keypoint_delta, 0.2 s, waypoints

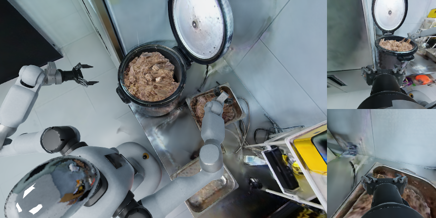R 431 1147 435, 52 63 58, 74 0 -67, 102. L -380 930 462, 76 56 34, 42 -2 -91, 102. Camera 1219, 0 96 27, 100 0 0

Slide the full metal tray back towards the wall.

R518501510502491505504490507
